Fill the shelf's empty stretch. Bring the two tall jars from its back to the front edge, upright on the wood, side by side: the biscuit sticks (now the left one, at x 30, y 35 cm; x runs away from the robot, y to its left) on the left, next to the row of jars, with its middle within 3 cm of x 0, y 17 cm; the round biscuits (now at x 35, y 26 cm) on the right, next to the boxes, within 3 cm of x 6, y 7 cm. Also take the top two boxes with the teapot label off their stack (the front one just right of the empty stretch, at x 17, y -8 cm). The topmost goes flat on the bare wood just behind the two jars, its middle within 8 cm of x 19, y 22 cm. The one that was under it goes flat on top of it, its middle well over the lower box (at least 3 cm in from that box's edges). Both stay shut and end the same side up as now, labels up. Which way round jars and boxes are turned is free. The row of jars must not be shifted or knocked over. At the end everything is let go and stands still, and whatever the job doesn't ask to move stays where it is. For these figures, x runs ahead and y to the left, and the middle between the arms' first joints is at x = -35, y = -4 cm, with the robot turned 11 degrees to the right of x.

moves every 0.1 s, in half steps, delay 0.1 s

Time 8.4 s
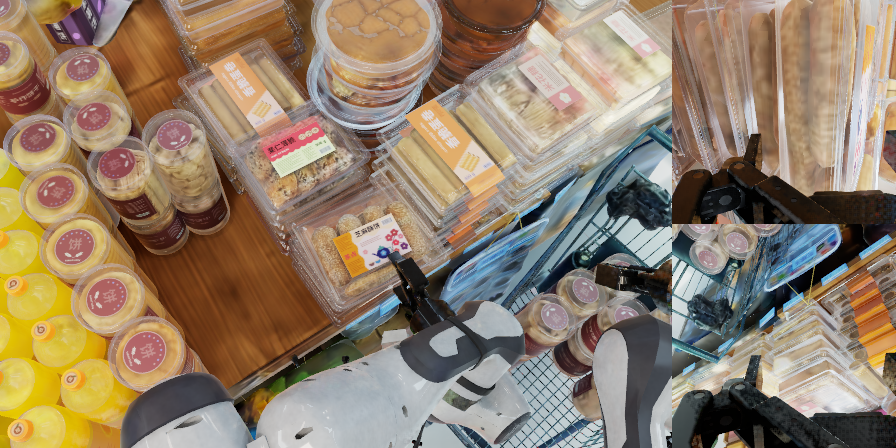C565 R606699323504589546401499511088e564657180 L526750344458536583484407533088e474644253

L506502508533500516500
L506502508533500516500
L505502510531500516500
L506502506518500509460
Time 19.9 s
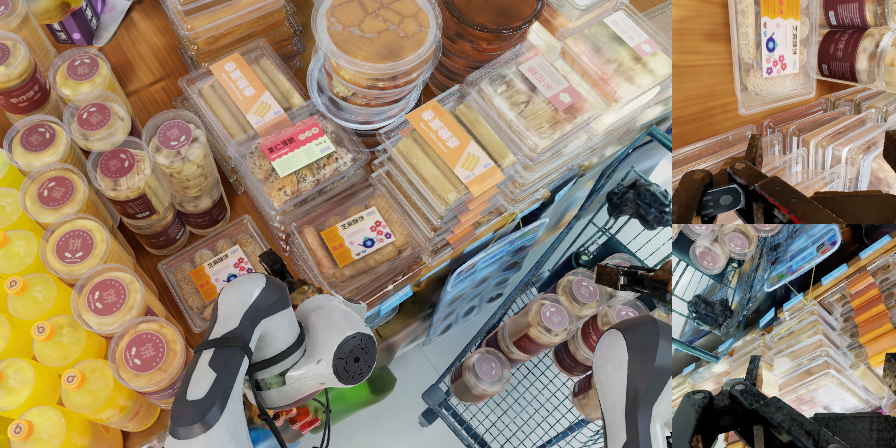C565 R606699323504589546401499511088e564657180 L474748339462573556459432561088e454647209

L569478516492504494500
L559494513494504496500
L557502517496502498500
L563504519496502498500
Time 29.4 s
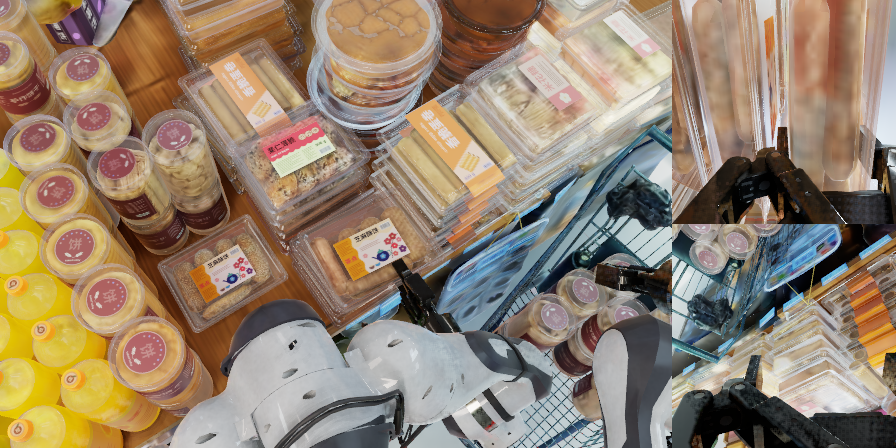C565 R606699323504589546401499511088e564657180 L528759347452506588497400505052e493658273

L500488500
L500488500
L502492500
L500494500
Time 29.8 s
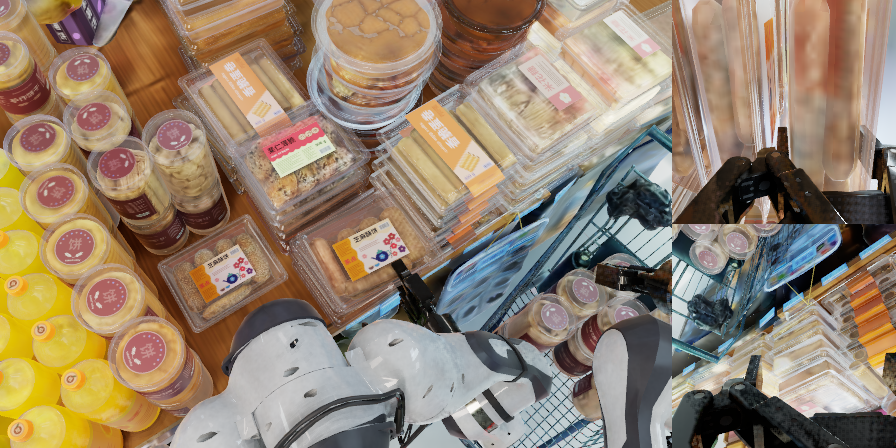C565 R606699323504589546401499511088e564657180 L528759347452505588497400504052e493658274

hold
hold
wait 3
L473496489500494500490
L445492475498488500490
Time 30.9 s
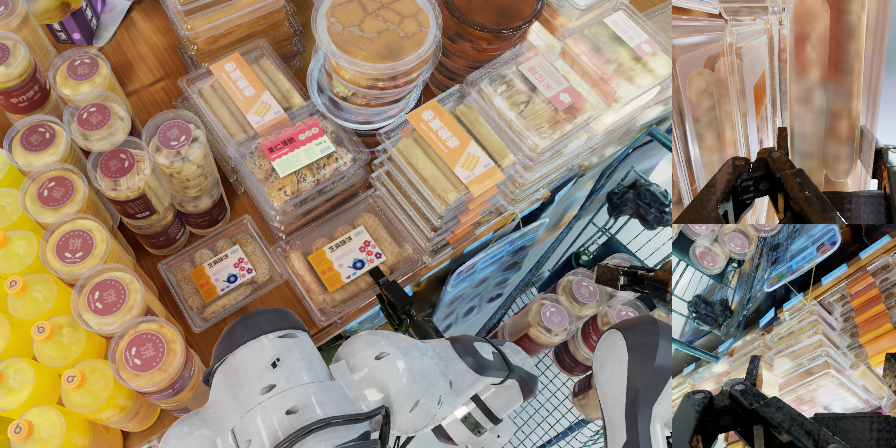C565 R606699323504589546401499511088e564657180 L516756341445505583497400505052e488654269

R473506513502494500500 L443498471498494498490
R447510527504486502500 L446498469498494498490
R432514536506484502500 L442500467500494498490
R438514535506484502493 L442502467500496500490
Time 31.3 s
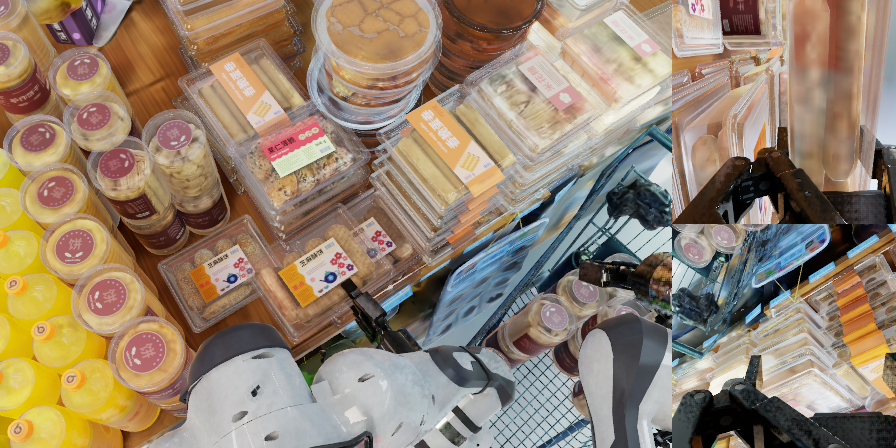C565 R599700326501588548400498504087e566656180 L503756335441506580496400505052e484650264

R440512533506484500493 L442502467498494500490
R436512533506484502494 L442500467500494498490
R438512533506484502500 L444500467500494498490
R438514535506484502500 L442502465
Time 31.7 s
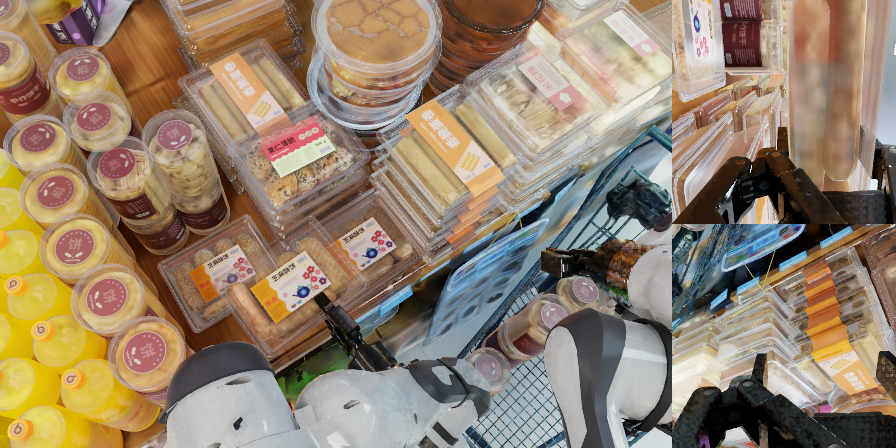C565 R586702333494586551400497492080e570655181 L492756329438506578497400505052e480646258

R438512535506486500500 L442502467498494498490
R436512535506486500493 L449500479
R436512533506484502493 L454500492
R438514533506484502495 L458502498
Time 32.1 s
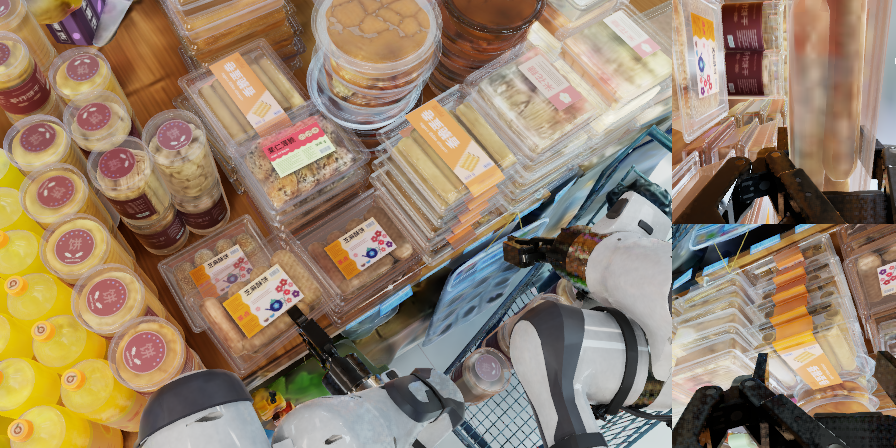C565 R573704339487584553402497481076e574652185 L480756324436507577496400505052e475644251

R438512535506484502500 L460518506498504496490
R436512535506484502500 L461532514496506494490
R436512535504484502500 L461540520494506494490
R438512535504484502493 L460532534494504494490
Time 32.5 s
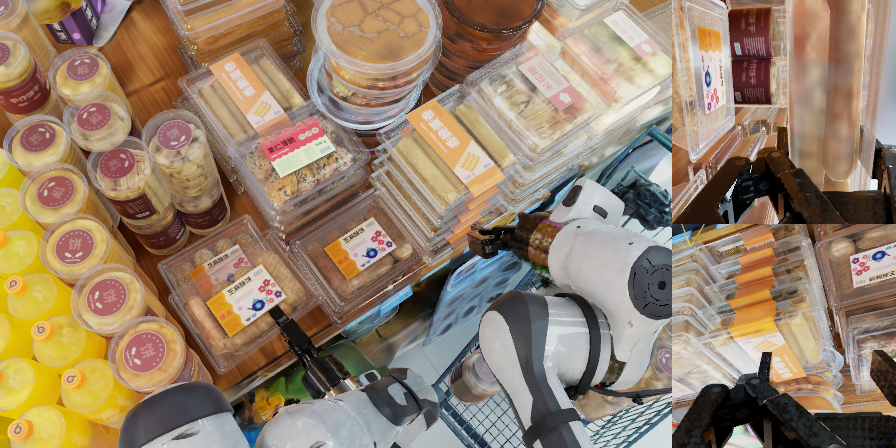C565 R560707346480582554405497469074e578649192 L472759325438509578494400507052e472643249

R438510535506484502493 L465528548492504494490
R438510533506484502494 L463526556490502493490
R438512533506484502500 L463524556490502491490
R438510535506484502500 L465524556492504492490
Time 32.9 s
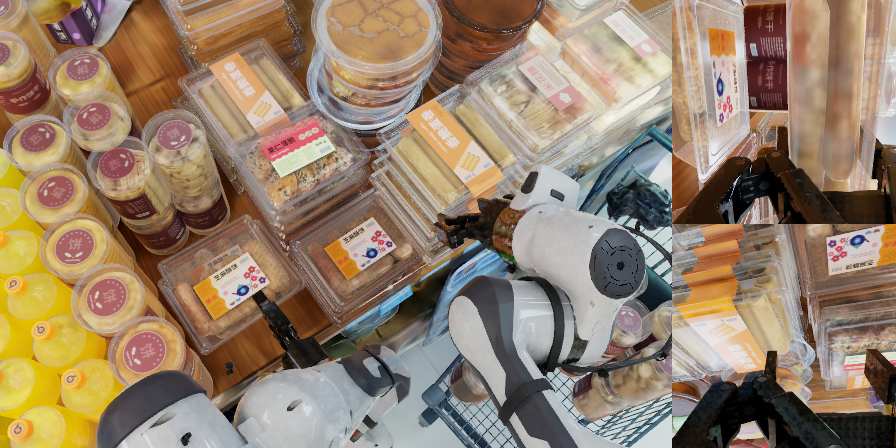C565 R545710353472579554410497457067e580645202 L463766336441517579490401514052e469643253

R438510537506484502500 L463524556492504492490
R438512535506484502493 L461526554490502493490
R436510535506484502493 L465528554490502493490
R438510535506484502495 L467528554490502493490
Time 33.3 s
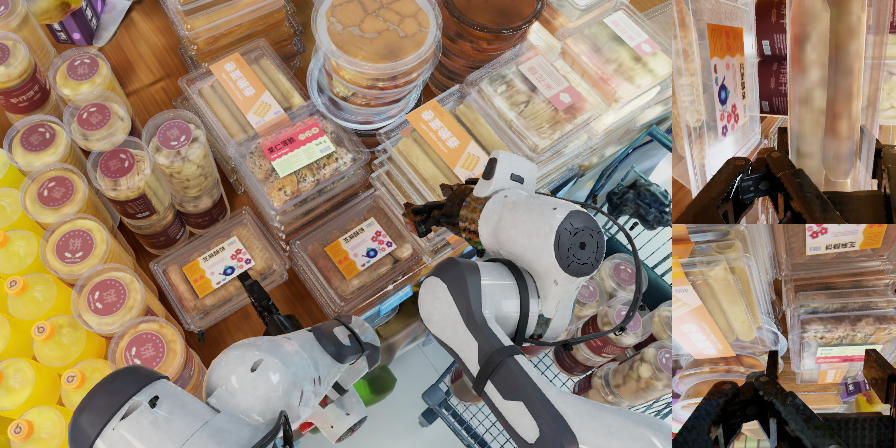C565 R534712359465577554415498448062e580643212 L456770345444523579487403519052e466643257

R436510535504484502500 L474530543494502494490
R438510535504484502500 L480532529496500496490
R442510531506484502500 L491530520
R465506522504490502500 L493520514
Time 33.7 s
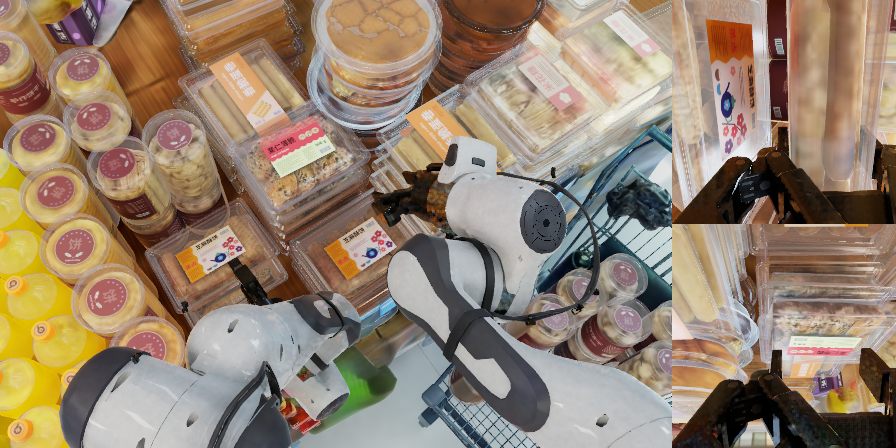C565 R520714365459575552421499438060e578641223 L451775353445528579484404523052e465645264

R473506517502494502493 L493514512
R473502515502492502493 L498514508
R467504514502492502494 L498518506
R477506515502494500500 L496516506
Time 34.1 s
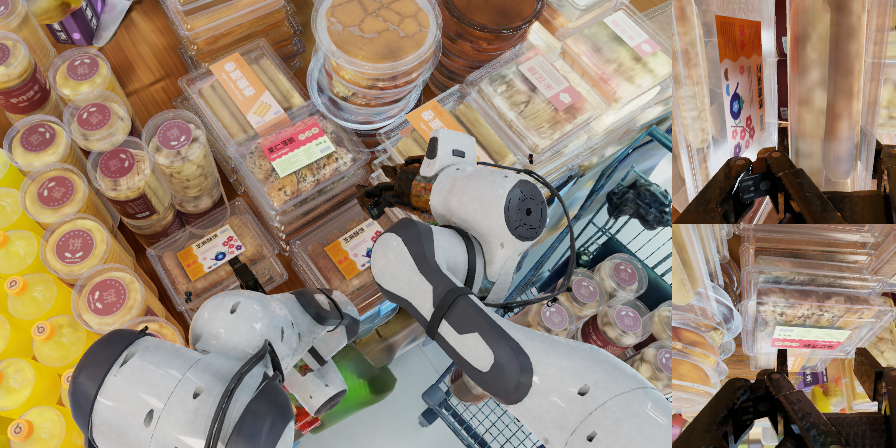C565 R514715369454573550425499434053e576641229 L451778354445528579484404524052e465646269

R483502511502496500500 L496512506
R483502509502496502500 L496510504
R487502509 L496510504
R487504509502496500500 L496508504
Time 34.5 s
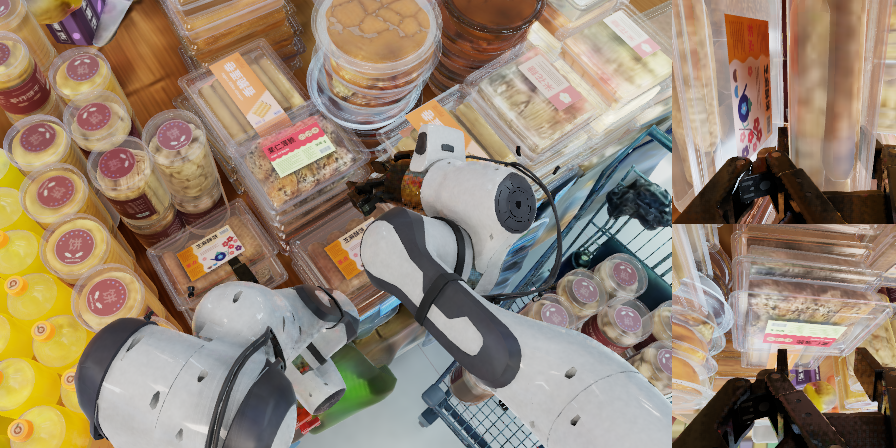C565 R510716371453573550427499431052e574641232 L450780355445528579484404524052e465648273

R486502507 L498508504
R488502507502496500500 L498508504
R494500506 L498508502
L498504502
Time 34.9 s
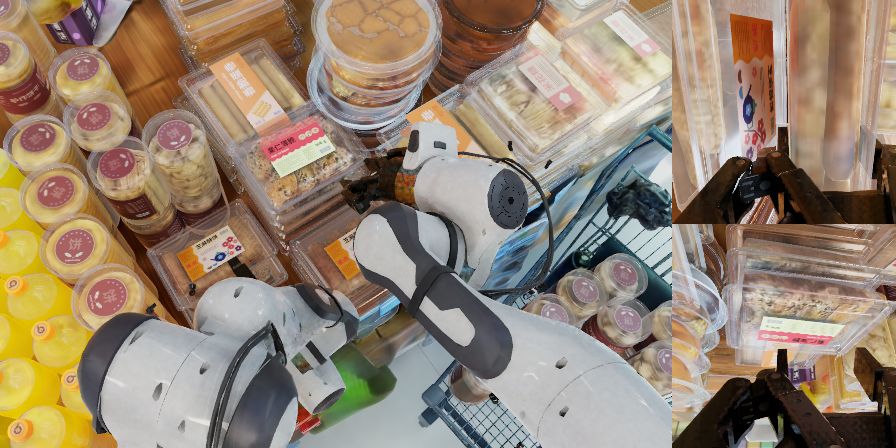C565 R508716372451572549429500429052e573641234 L450781356445528579484404524052e465648274

hold
hold
hold
hold
hold
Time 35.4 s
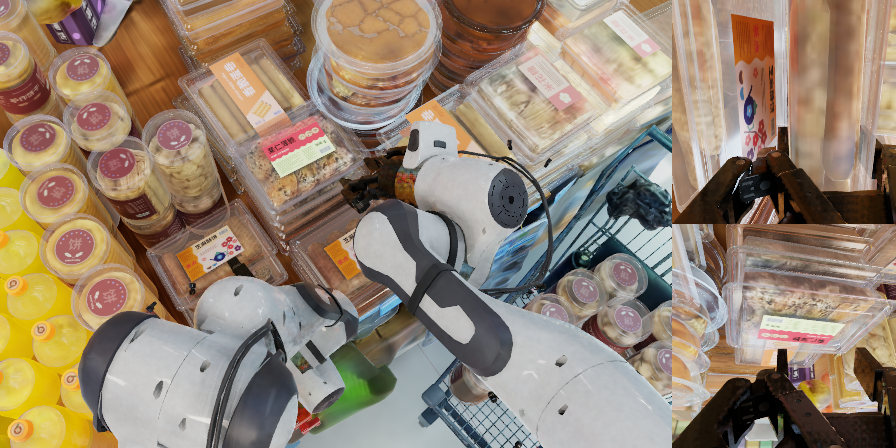C565 R508716372451572549429500429052e573641234 L450782356445528579484404523052e465649274

hold
hold
hold
L500500500500500498517
L500500500500500498517
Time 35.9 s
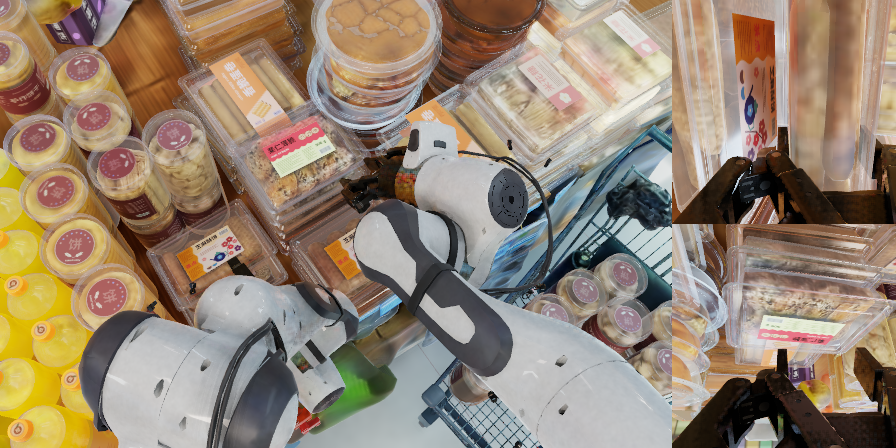C565 R508716372451572549429500429052e573641234 L450782356445528579484404523052e465649275

L500500500498500500517
L500500498498500500512
hold
hold
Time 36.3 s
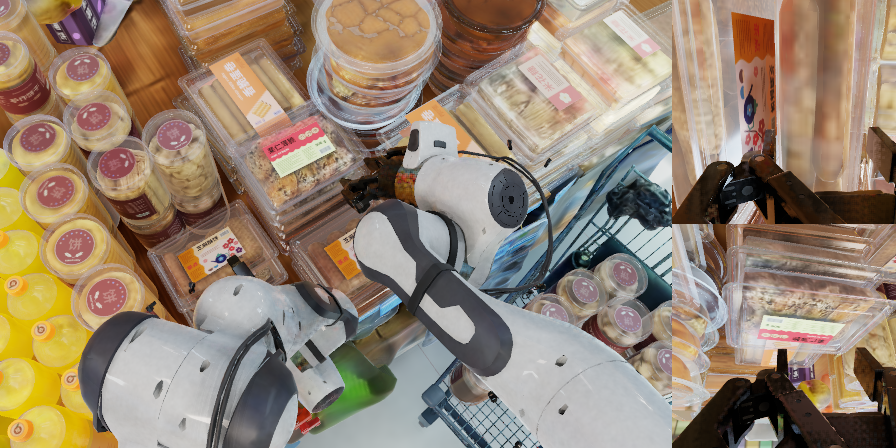C565 R508716372451572549429500429052e573641234 L450782356445529579484404523069e465649274

hold
hold
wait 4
L500502500486500491515
L502504500473502481515
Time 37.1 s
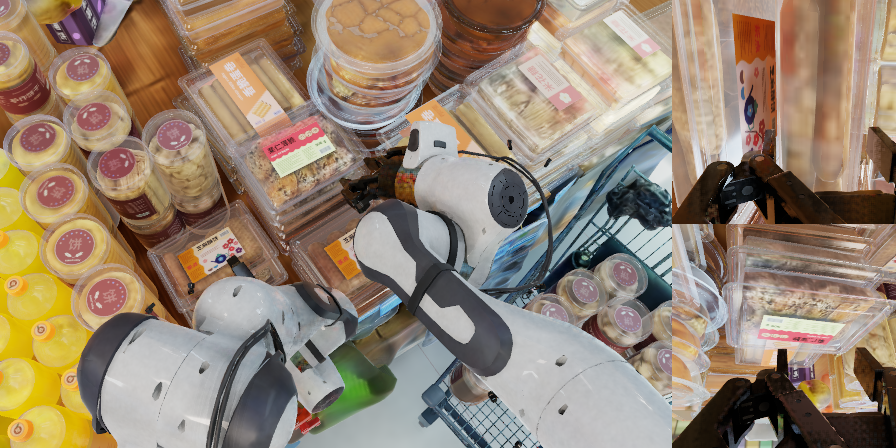C565 R508716372451572549429500429052e573641234 L450782355446531578482405525070e465648273

L502504498465502476517
L502510496467502478508
L515520481477500485500
L521512473486500491500
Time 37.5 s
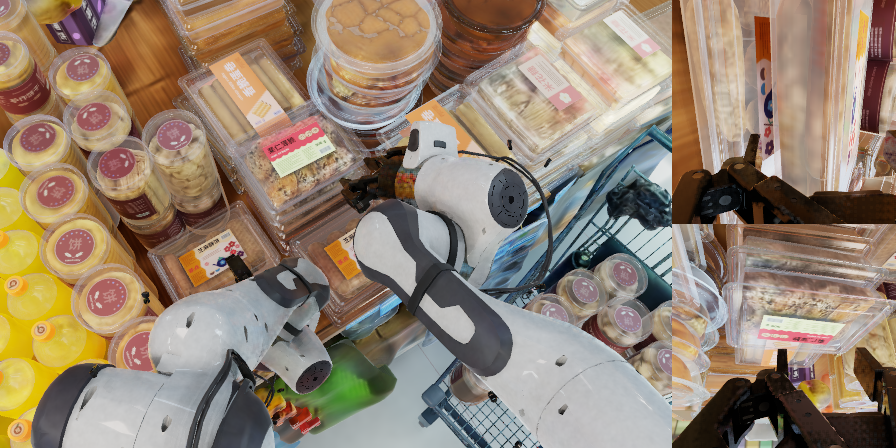C565 R508716372451572549429500429052e573641234 L451784354453555569469416545088e460644262

L532486462494500496500
L534472454496498494500
L534430460493496490500
L532406462489494485500
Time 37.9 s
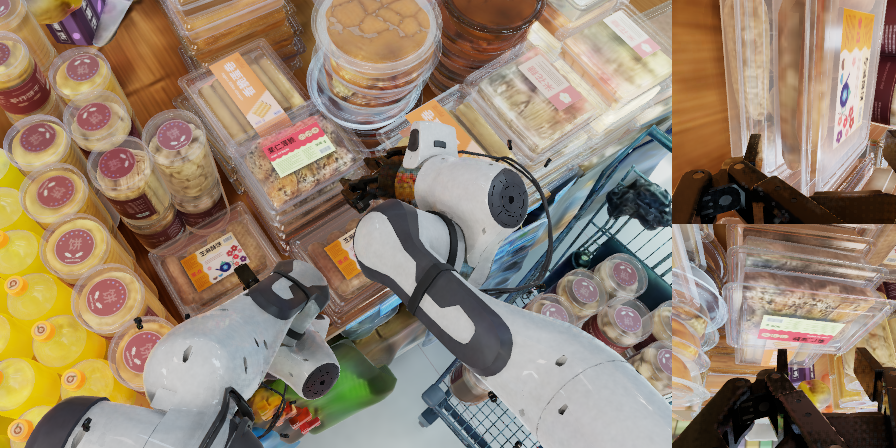C565 R508716372451572549429500429052e573641234 L457780347455561566464421549088e459642250

L521386475489490479500
L509392480489486479500
L496398492489480475500
L494392502491476472500
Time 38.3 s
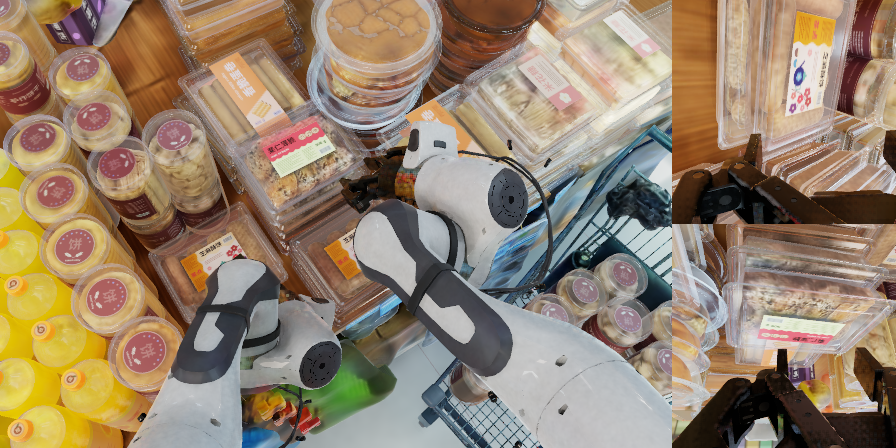C565 R508716372451572549429500429052e573641234 L460755343460572557446431548088e453645217

L486390505491476472500
L485392509491476472500
L487392511493476472500
L487392511493476472500
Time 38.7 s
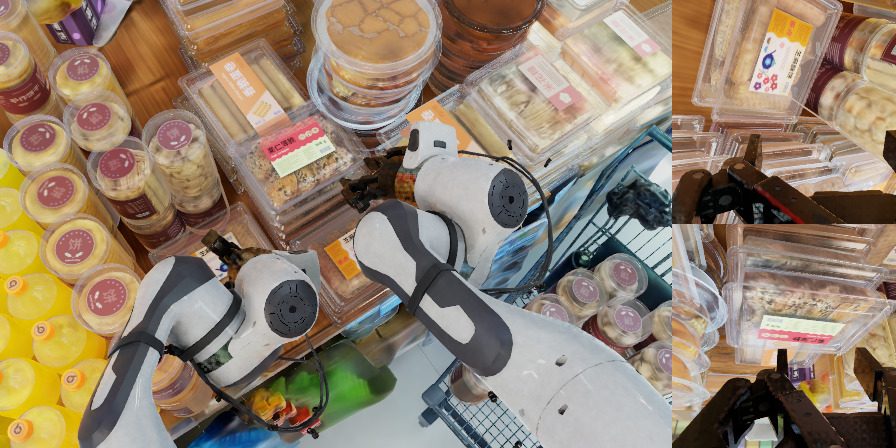C565 R508716372451572549429500429052e573641234 L457734344466580549427445540088e444650204

L492438504495486484500
L498484500496496496500
L504514500
L502506504
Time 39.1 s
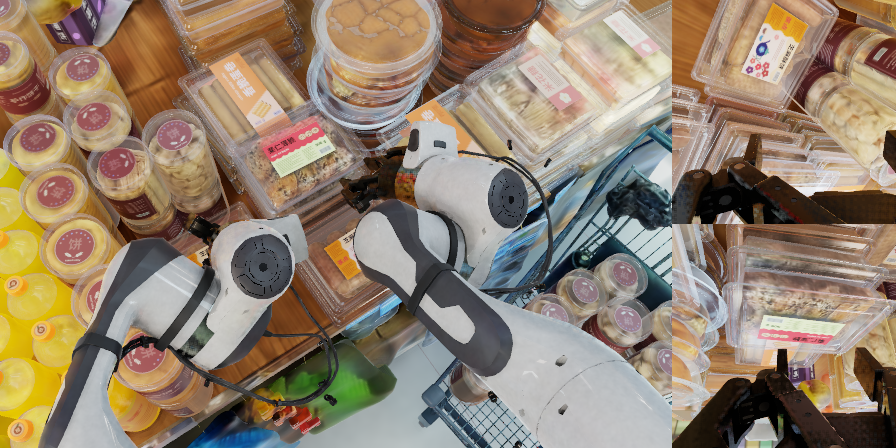C565 R508716372451572549429500429052e573641234 L456724345470585544419453535088e440652203

L498500504
L498504502
hold
hold
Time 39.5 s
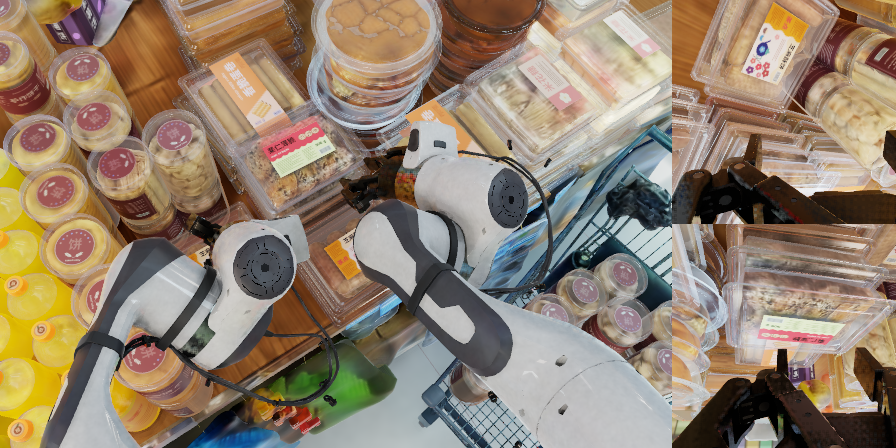C565 R508716372451572549429500429052e573641234 L456724345470584544419453534088e440652203

hold
L502494504e496500504
L501474512502498494500e484500507
L503444522507494488500e463504510
L498418530509492482500e445506517
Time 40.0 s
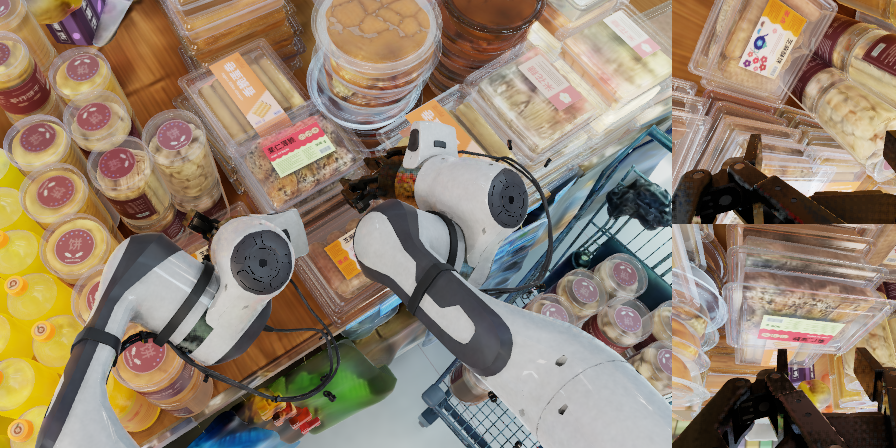C565 R508716372451572549429500429052e573641234 L456718348472584546416455531088e436652205

L490402536511488479500e429510524
L476394541511484473500e418514534
L460394546508480468500e409516547
L443404551504478464500e407520561
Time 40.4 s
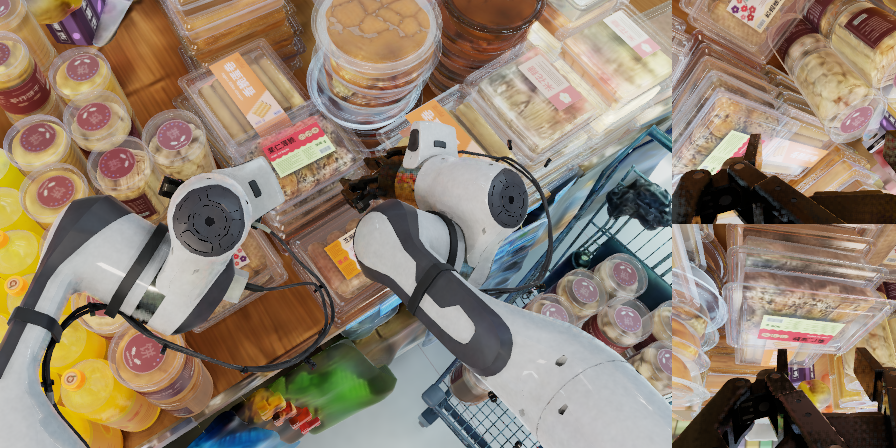C565 R508716372451572549429500429052e573641234 L452700355481584550407468519088e425654210

L427420558500474464500e408524575
L412448566494472464500e411528589
L402476571488468463500e419532602
L396508577482466465500e428536612
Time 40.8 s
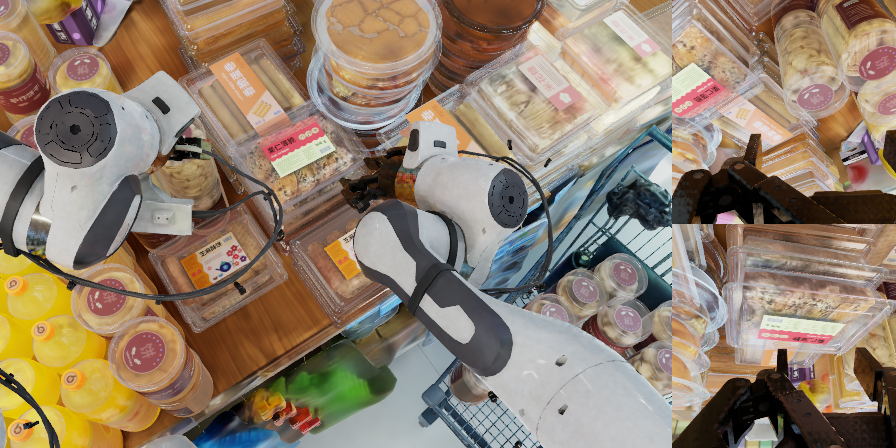C565 R508716372451572549429500429052e573641234 L435686368493588547400494498088e408658225

L398538575477466471500e442538617
L404564573471466476500e458538622
L414582570469466480500e472538621
L425592562469466486500e486538617
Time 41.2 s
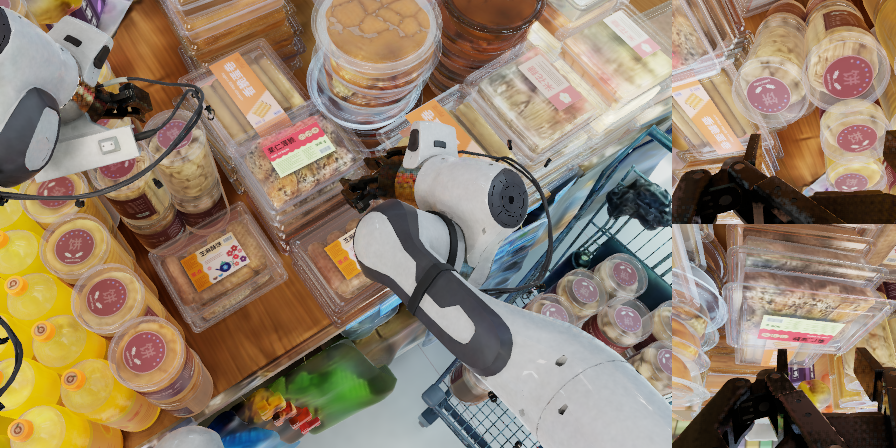C565 R508716372451572549429500429052e573641234 L413696382501595530405510471088e398665247

L437596551470468492500e494538606
L448590539470472496500e505534594
L458578530474476499500e512528583
L469562522478480501500e513524567
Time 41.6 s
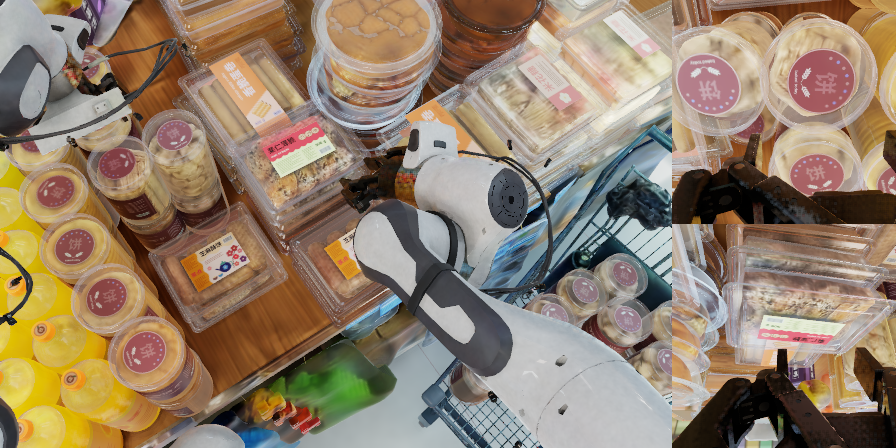C565 R508716372451572549429500429052e573641234 L400715391501600509415506448088e397672267

L479544513486486501500e510518547
L490526507492494500500e507512526
L498510502e501504510
L504504498
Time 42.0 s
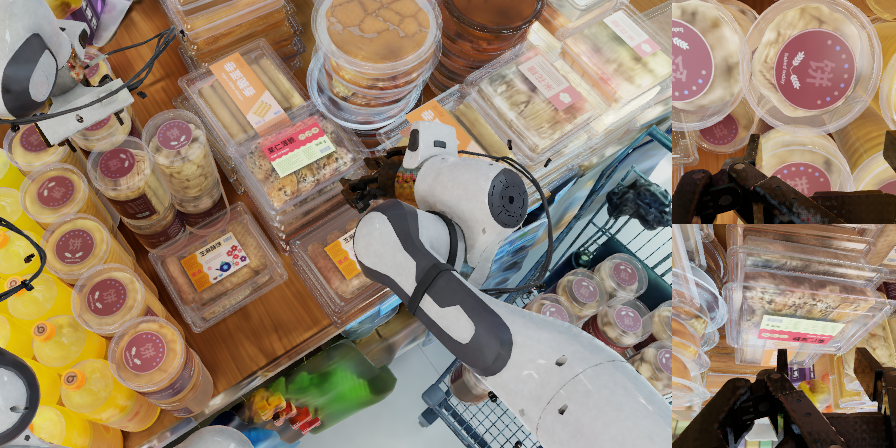C565 R508716372451572549429500429052e573641234 L396723394499600501420500440088e399675276

L506502498
L504502498
L504502498
L504502498
L504502500
hold
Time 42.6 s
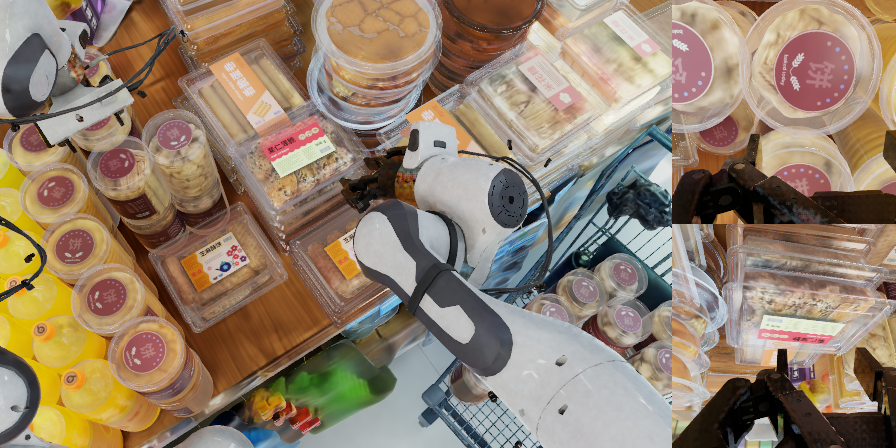C565 R508716372451572549429500429052e573641234 L396723394500600500420500440088e399675276

hold
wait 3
R470502496 L499510510496508500491
R440504493 L499522520494516498491
R420504494 L498530530494518496493
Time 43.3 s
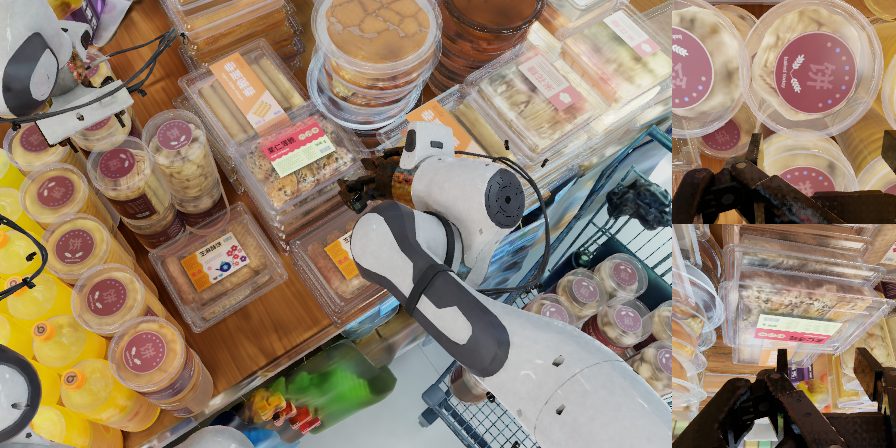C565 R504716372451572549430500429052e572641235 L397724394501600499417500444083e399676277

R428504496 L497536518496510498500
R434502497 L494536504496502500500
R430502492500498502500 L498540498496500500500
R428504494 L500544502
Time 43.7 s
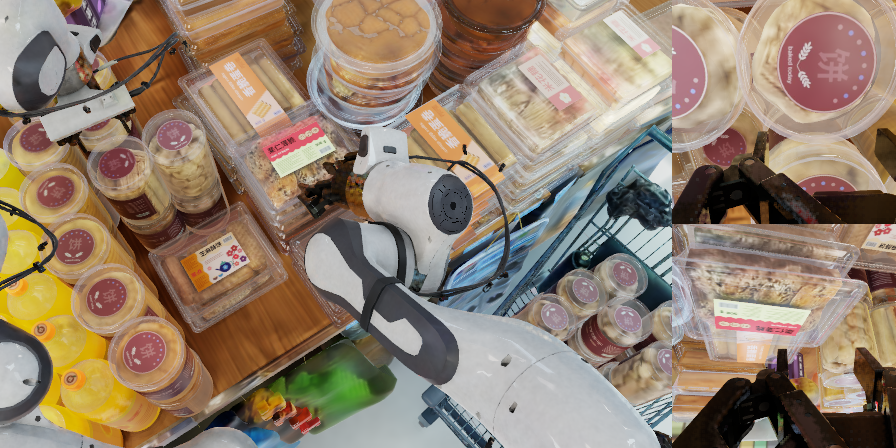C565 R489717370451572549430500429052e566642238 L397732397503600495414500449079e399680283

R430502496 L498546502498500498500
R428502496 L498544500
R428504494 L496524500
R430504494 L498508500
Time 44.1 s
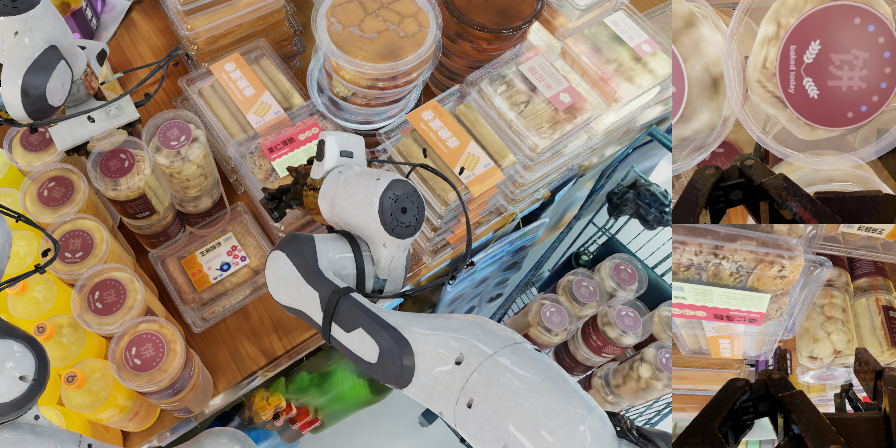C565 R474718369450572548430500428052e560643242 L397740397505600493414500449079e397683283

R430502494
R430500494502500500500
R428502496
R430504496
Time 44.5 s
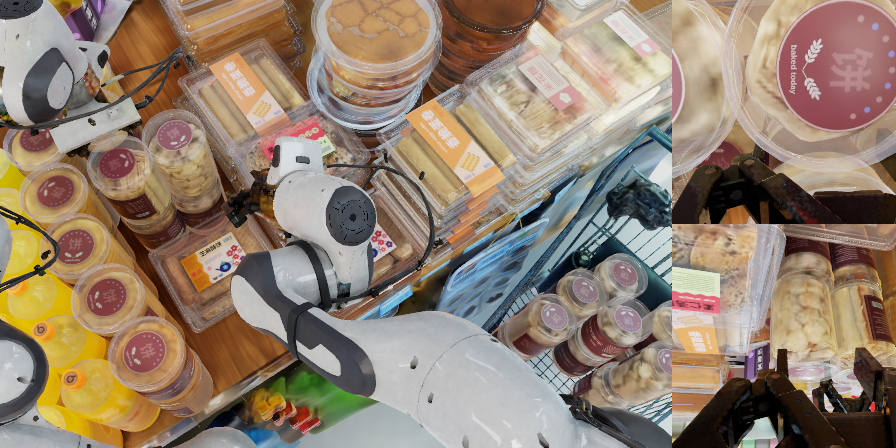C565 R459719367449571549431500428052e554645246 L397741397505600493414501449079e397683283

R428504496500498500500
R430502496
R436502499
R436508503
